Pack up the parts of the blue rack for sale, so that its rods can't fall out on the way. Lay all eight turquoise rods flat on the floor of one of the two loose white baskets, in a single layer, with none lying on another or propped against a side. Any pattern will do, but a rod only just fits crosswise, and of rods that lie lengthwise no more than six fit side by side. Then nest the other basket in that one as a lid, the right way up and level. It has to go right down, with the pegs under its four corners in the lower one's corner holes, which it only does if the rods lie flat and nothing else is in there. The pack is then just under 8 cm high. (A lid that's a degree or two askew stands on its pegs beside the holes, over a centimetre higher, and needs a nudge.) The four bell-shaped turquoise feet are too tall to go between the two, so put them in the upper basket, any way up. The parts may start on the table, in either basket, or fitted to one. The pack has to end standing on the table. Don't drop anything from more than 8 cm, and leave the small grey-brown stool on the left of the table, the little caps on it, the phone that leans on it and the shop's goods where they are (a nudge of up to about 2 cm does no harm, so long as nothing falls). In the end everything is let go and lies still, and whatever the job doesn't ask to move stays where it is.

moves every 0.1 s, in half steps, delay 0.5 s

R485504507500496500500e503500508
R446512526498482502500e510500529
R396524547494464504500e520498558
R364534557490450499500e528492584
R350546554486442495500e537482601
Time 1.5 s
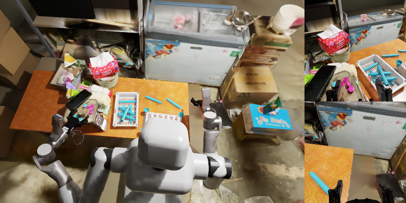C563 R582771390499556583600496504070e584767264 L406741349542527587590503456071e427742227

R357558540483438489500e542470611
R388572524477440480500e544458613
R435582512472446476500e542446611
R486580505472456472500e541438601
R532572502472468468500e538436585
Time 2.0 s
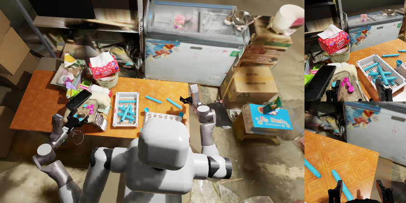C563 R558778399474561575594499533070e588766275 L406741349542527587590503456071e427742227

R558558502476478470500e531440568
R564536504482488477500e525452548
R550518505489496485500e516468529
R524506506496498494500e507486513
R508502503
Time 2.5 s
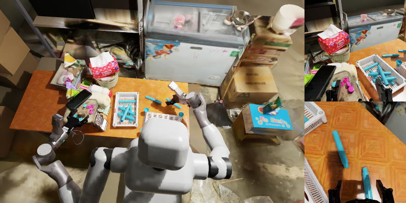C563 R538798400457581539567500574070e598755300 L406741349542527587590503456071e427742227

hold
hold
hold
R500508502500500500474
R498518504500502500474
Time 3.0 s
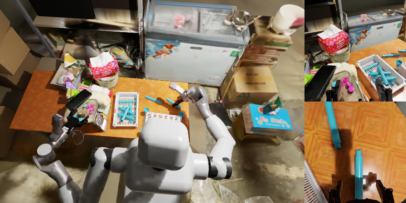C563 R548805400466591526561500580070e602746310 L406741349542527587590503456071e427742227

R492534505500502500484
R488544503
R492530499
R494520498
R494516502
R496512500498500500464
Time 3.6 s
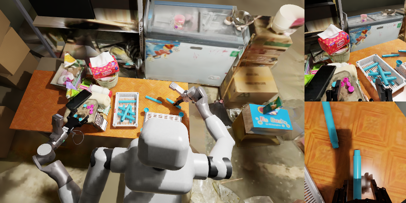C563 R548808401467591526561499579046e602747310 L406741349542527587590503456071e427742227

R498504500498500500464
R496500500500500500477
R496500500500500500492
R496500500500500500492
R496500500500500500492
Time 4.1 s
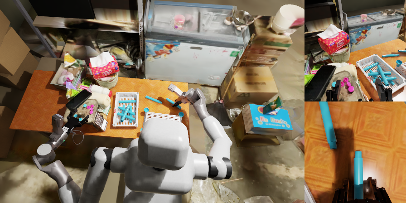C563 R547814402467591526561500579032e599748310 L406741349542527587590503456071e427742227

R498494498
R500486500
R500468500
R504452502
R502466504
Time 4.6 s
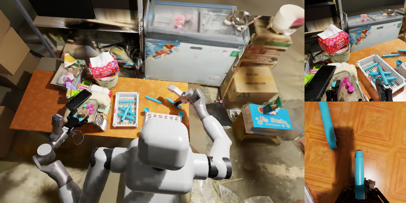C563 R547814402467591526561500579018e598748310 L406741349542527587590503456071e427742227

R502488504
hold
hold
R490496497500498500490
R478492496500496500490
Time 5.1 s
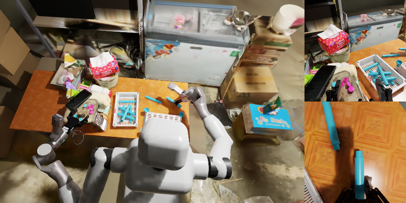C563 R546807402467591526561500579018e600747311 L406741349542527587590503456071e427742227

R454482495500490500490
R434474493502488502490
R442476494502490502490
R442480494500490500490
R436478494500488500490
R430474493502486500490
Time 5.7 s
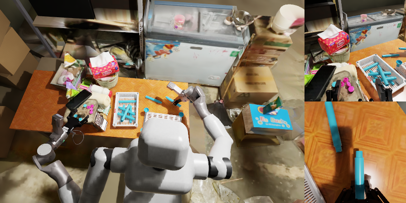C563 R542806401466591524559500581018e599746312 L406741349542527587590503456071e427742227

R434476491502488500490
R428474491500488500490
R430474491500488500490
R440506496502488500490
R450540495500490500490
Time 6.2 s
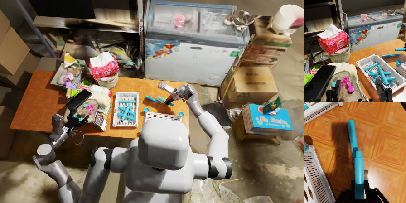C563 R527801399464591521551500586018e593745317 L406741349542527587590503456071e427742227

R465544492
R482552495
R494564500
R500558496
R498534496
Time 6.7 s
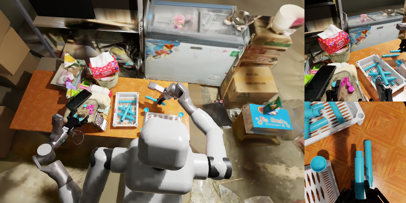C563 R513799397462591518543500590018e587744321 L406741349542527587590503456071e427742227

R496520500
R496510500502500500514
R498504498500500500513
R498500500500500502510
hold
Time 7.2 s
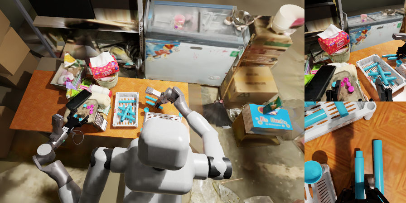C563 R510812396462591517541500591018e581747320 L406741349542527587590503456071e427742227

hold
hold
hold
R500490500
R500480500
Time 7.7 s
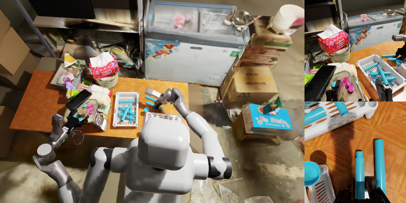C563 R509814396462591517541500591030e581748319 L406741349542527587590503456071e427742227

R502452500
R504430502
R502410504502498500528
R502404502502498500528
R502438504504498498517
R502478506
hold
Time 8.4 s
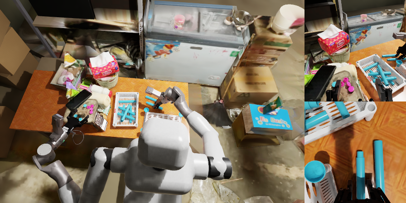C563 R510806396461591517542501591030e583746320 L406741349542527587590503456071e427742227

hold
hold
hold
R494502494502500504500e505510490
R476508474505498514500e512530467
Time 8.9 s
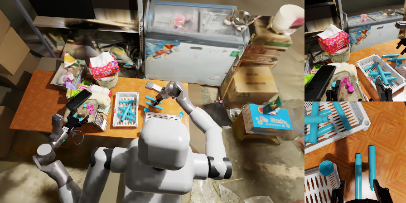C563 R509794396461591517541500591057e586743323 L406741349542527587590503456071e427742227

R455512449510498527500e520554437
R449508432514500535500e526566414
R453496429513504537500e529562406
R466486438512508531500e524548413
R483486457507506521500e516530441
R494494477501502510500e506512472
R500498496
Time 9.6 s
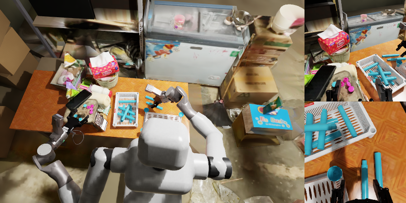C563 R503794391450583523540499592057e588748316 L406741349542527587590503456071e427742227

hold
hold
hold
R494508502
R490520501
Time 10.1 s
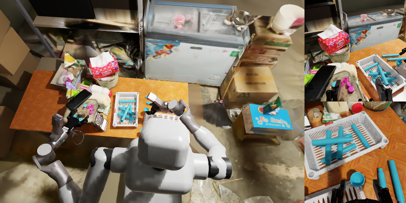C563 R498792381437571531544500590057e592758301 L406741349542527587590503456071e427742227

R482544503
R478556504
R484542501
R490524499
R490516503
R492512499500500500465
R496506498500500498465
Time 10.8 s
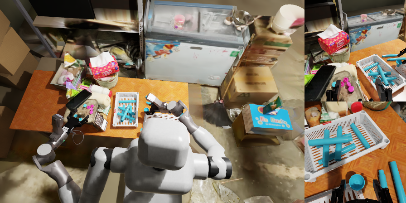C563 R495797382436570532544500590057e591758300 L406741349542527587590503456071e427742227

R498502498500500500477
R496500498500500500489
R498500498500500500489
R498500498500500500489
R498492498
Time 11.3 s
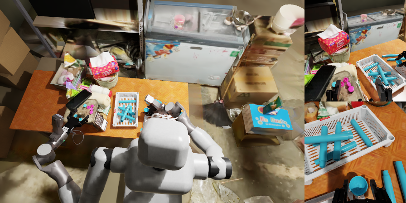C563 R494803382437571532544500590035e588759300 L406741349542527587590503456071e427742227

R498482500
R498456502
R500434504
R500450506
R502482506
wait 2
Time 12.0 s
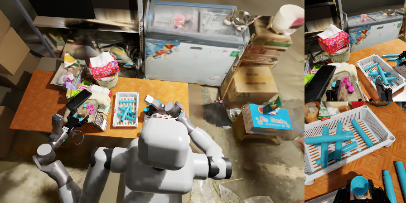C563 R493801382437571531544500590035e588759301 L406741349542527587590503456071e427742227

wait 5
R511498513
R522498526
R537496545
R546494555
R552494562
R552494562
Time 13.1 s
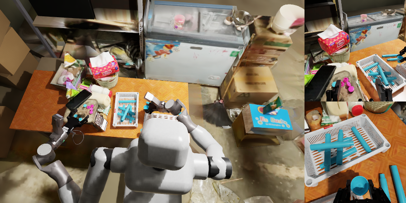C563 R493793382436571531544500590035e589758303 L406741349542527587590503456071e427742227

R550494560
R550494562
R535496545
R537494545
R541494549
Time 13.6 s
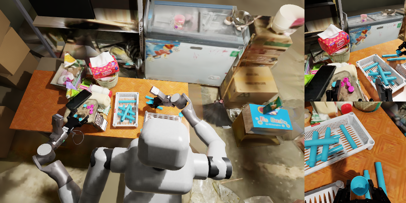C563 R503793393436570531544500590035e592753308 L406741349542527587590503456071e427742227

R550494560
R535496543
R529514538
R529534540
R535544543
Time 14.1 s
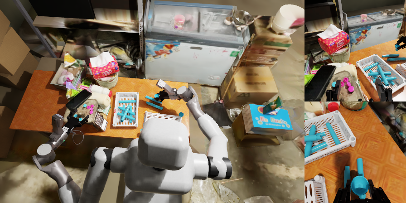C563 R513792406436570531544500590035e594748314 L406741349542527587590503456071e427742227

R518554523
R504558506
R496560498
R496548496
R496532496
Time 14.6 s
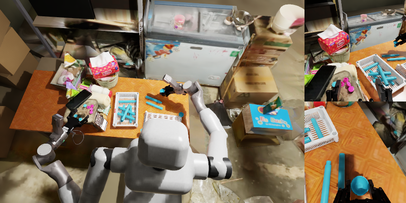C563 R523796417436570532544500590035e592743319 L406741349542527587590503456071e427742227

R496522498
R496514498500500500514
R494506498500500500512
R494502498500498500508
R494502498
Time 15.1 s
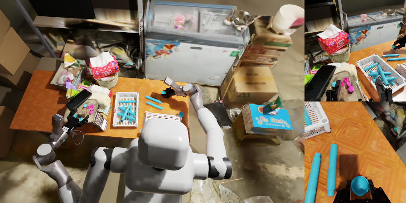C563 R525807420436570532545500590035e587743322 L406741349542527587590503456071e427742227

R496502500
R496500500
R498494498
R500488498
R506474496500500500513
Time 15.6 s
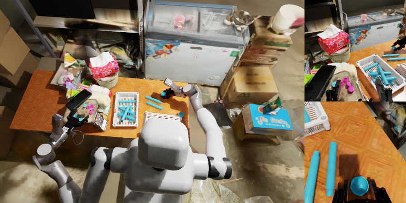C563 R525809419436570532545500590045e586743322 L406741349542527587590503456071e427742227

R510464495500500500513
R508474499500500500508
R504492500
hold
hold
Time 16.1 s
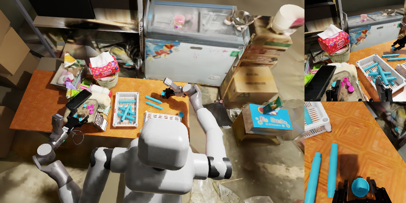C563 R524807419436571531544500590048e587743322 L406741349542527587590503456071e427742227

R490492495502496500500e502498500
R457470481504484498500e504492506
R415446454508466495500e505482514
R383432424513450491500e504472522
R372436385513438487500e506464524
R382452347509430481500e506460526
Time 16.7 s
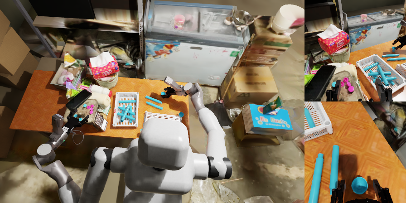C563 R525803418436571531543499590058e590742322 L406741349542527587590503456071e427742227

R404474317506428478500e506456526
R435494305502432476500e508456525
R473512306498436474500e509458521
R502518328496446478500e507464517
R517518367495460482500e507472513
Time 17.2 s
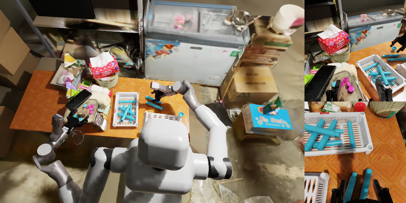C563 R497790394434575506498490600058e591736326 L406741349542527587590503456071e427742227

R520512421497476488500e503482508
R508504470498490494500e502492504
R504502496
hold
hold
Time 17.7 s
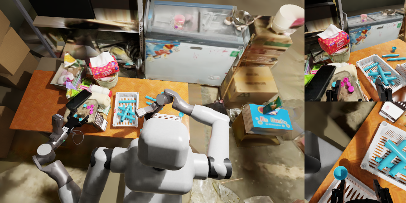C563 R490792348455586474448498585058e592728330 L406741349542527587590503456071e427742227

hold
R498510496
R495520492
R487542485
R485556485
R491542487e490504501
R495524492e496494506
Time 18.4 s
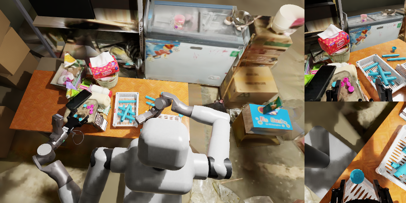C563 R491792345459587472444500583058e592726331 L406741349542527587590503456071e427742227

R498516500
R498508498500500502465
R498502498500500502465
R498502498500500500477
R498500498500500500489
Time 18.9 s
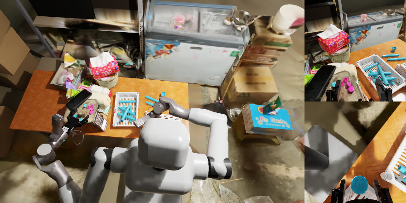C563 R489802342459587472444500583058e590729331 L406741349542527587590503456071e427742227

R498500498500500500489
R500500498500500500489
R500490498
R500482498
R500458502
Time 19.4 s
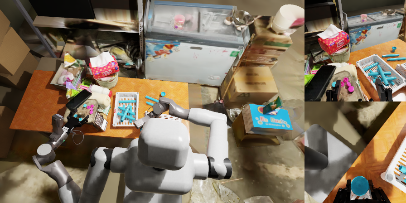C563 R489803342459587472444500583034e590728331 L406741349542527587590503456071e427742227

R500436504
R500454506e509470511
R500482506e506480506
R504500502
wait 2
R509498513500504500490
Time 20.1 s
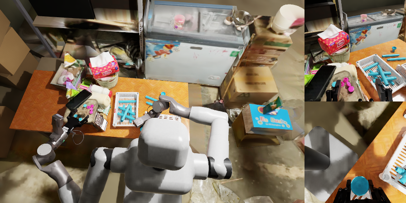C563 R488795341459587472444500583034e591726332 L406741349542527587590503456071e427742227

R518498525500508500490
R531498546500516500490
R540496561500520500490
R540496561500520500490
R540496559500520500490
R542496561500520500490e526482494
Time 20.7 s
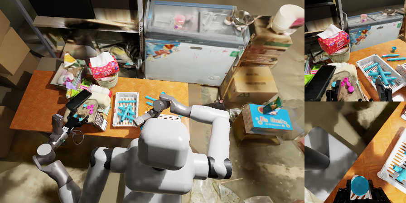C563 R490794343458587473446500584034e593723332 L406741349542527587590503456071e427742227

R544496565502522500490e524482496
R531498544502514500490
R531500542500514500490
R536496553500518500490
R546496565500522500490
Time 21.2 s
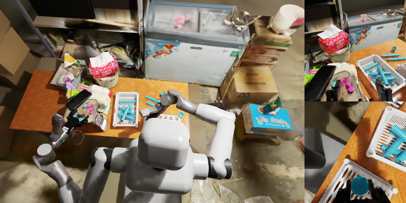C563 R499793356455587479459501591034e598722330 L406741349542527587590503456071e427742227

R529496544500514500490
R529498544500514500490
R534496553500516500490
R546496565502520500490
R529496542502514500490
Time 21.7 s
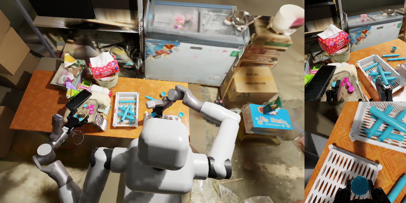C563 R509793370452587487475501597034e603720329 L406741349542527587590503456071e427742227

R529496540500514500490
R536496553500518500490
R546496565500522500490
R529496542500514500490
R529496542500514500490
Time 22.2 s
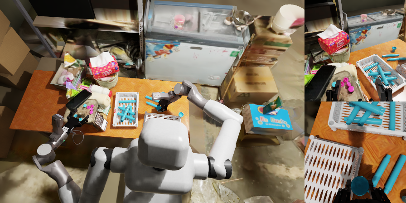C563 R517792382451587494488500599034e604719328 L406741349542527587590503456071e427742227

R536496553500518500490
R544496563500522500490
R525496540500514500490
R520518535500510500490
R523538540500512500490
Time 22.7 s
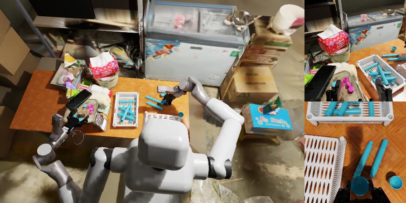C563 R525792392450587500501500600034e605718328 L406741349542527587590503456071e427742227

R531546542500516500490
R516556523500510500490
R502560506
R496558496
R500544496
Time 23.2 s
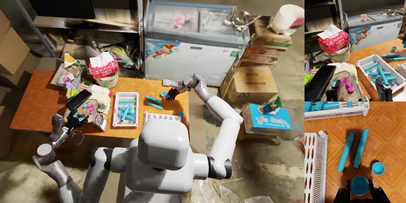C563 R533794404451587507514500599034e602719329 L406741349542527587590503456071e427742227

R500530498
R500522498
R498514498498500500514
R500508498498500500512
R498502500500500500508
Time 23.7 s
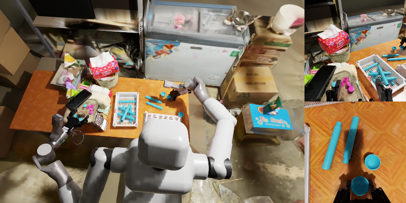C563 R536806408451587510519499598034e597724330 L406741349542527587590503456071e427742227

hold
hold
hold
R500496498
R502488498
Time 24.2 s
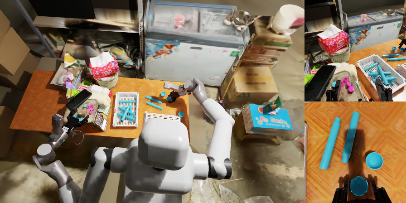C563 R536810408451587510520500598044e595725330 L406741349542527587590503456071e427742227

R506472500500500500514
R508456503500500500514
R504466504502500502508
R502486504
hold
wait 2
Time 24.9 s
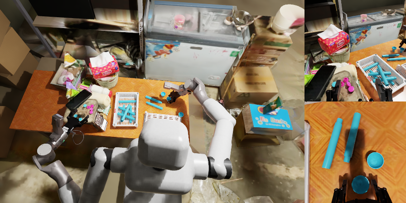C563 R536807407452587509519501598053e597724330 L406741349542527587590503456071e427742227

R502488496500500498500
R505476490
R510474467498506494500
R514478443497512488500
R510482441499510490500
R508482438499508490500
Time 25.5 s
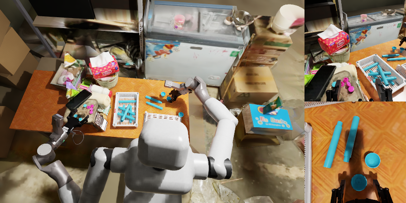C563 R537804408451587509519500598058e600723329 L406741349542527587590503456071e427742227

R513486433497510488500
R511484429495510488500
R511486429495512488500
R511484431497512488500
R511486429495510490500
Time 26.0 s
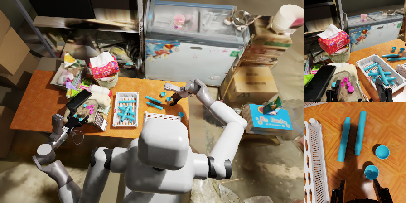C563 R540799397459591511527500596058e610721324 L406741349542527587590503456071e427742227

R511486429495510490500
R513486429495512488500
R509486426493512487500
R511486429493512487500
R525482432495512484500e515402515
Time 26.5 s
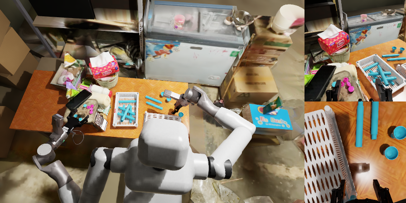C563 R543795378473596511539500592058e619719317 L406741349542527587590503456071e427742227

R529480428495512482500e512416507
R527480428495512484500e508440503
R519482435495510486500
R514486447495508490500
R509490459496506494500
